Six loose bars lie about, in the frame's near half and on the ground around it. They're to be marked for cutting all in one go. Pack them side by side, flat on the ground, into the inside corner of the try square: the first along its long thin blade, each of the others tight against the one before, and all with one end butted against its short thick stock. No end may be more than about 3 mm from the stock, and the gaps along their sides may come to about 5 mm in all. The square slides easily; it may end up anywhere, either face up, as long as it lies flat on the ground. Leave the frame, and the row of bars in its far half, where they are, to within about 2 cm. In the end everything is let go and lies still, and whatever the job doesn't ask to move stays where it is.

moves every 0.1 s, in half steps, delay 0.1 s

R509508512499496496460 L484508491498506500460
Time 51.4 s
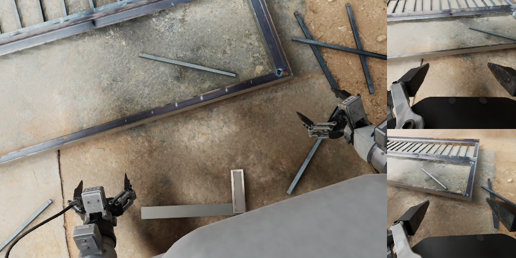C577 R571742324452556567582502557102e641651203 L449749278489562578599498516101e466666137

R517514523496490493460 L468514483494512499460
R535524546495484487460 L435526467488522501460
R546532562494480483460 L417534457484530501464
R558540579493476479470 L390544444483534506476
R564546586493472475483 L384548439481536506488
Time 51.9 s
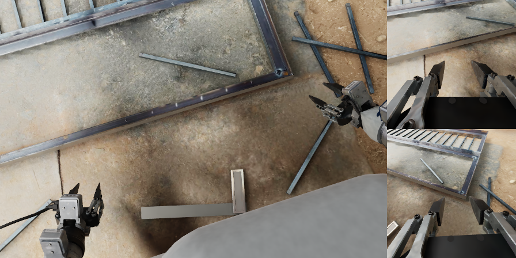C577 R577748333449564557573497568041e646652218 L437754272504568573600497497043e447662138

R571550591496472472495 L378552437479536509500
R571550591496472472500 L378550439479538509500
R571552589496474472500 L379550441481538508500
R572548595500474473500 L375548441482536510500
R567546590501476475500 L378550439482536512500
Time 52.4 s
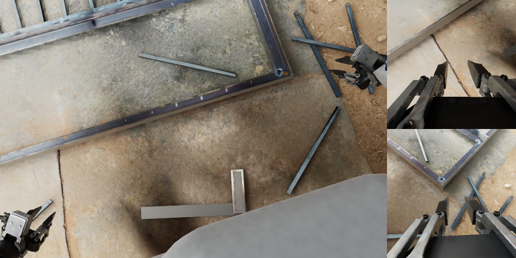C577 R593761354453579541550486585031e648654247 L409766257524580556592500461036e419652147

R564544588501480475500 L384550439482536512500
R552536577504482481500 L396546445484530510500
R546532568504484483500 L406540453486526509500
R540528553501488485500 L424532461490522508500
R531520547502490489500 L436524471492518508500
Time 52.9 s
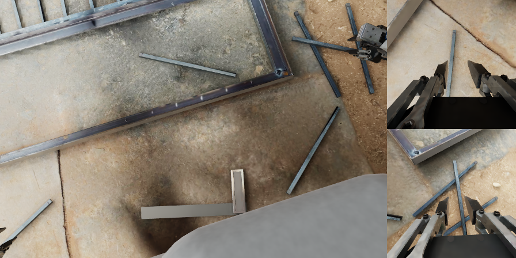C577 R606771370462586534530477592031e640662264 L386776244530588538578500437036e404650161

R524514534503494493500 L455518479495514505500
R517512523501496496500 L466512487497510505500
R510508510 L484506491
R503502503 L495502497
R502500500
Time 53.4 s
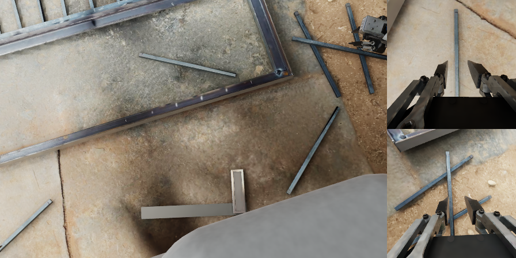C577 R611774378465588533523474594031e635666272 L376780239529591530570501429036e401652167

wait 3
R500510500498500498500 L502508500
R502520502495500497500 L502518500
R501538506492502493500 L506532501
R504548507490502492500 L506542501
R499552506490502494500 L504546501500498498500
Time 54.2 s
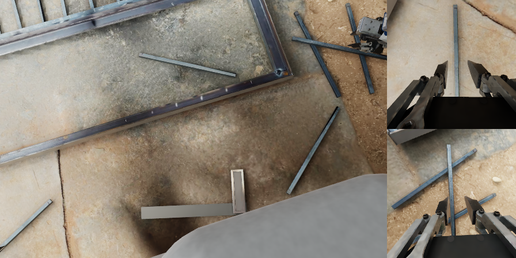C577 R611780378468590529522477595031e631668275 L377784239530591530570501428036e402656169

R503550505492502493500 L498544502
R505542503495502497500 L497536503
R502534502 L498530502
R506524501 L500522500
R502518500 L500516500
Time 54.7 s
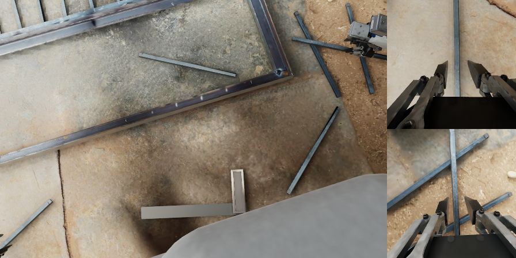C577 R611790379471592525522481596031e622672283 L377794239530591530570500429036e404664173

R500508502 L498508500
hold
hold
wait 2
R498506502 L502504502
R498510502 L503508503
